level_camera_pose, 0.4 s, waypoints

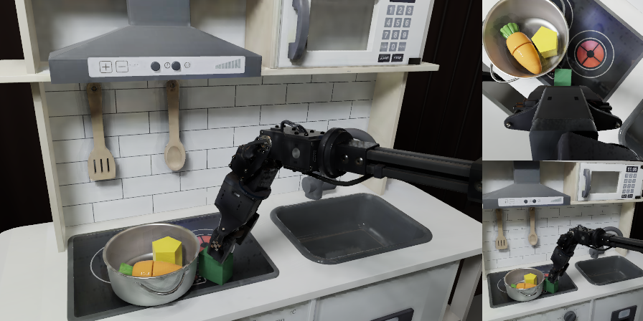R -4 291 432, -31 93 18, 48 -1 88, 39. Camera 351, 2 38 93, 100 -4 0
R499573358469593518548499588039

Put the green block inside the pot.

R497580359471594516547499588039
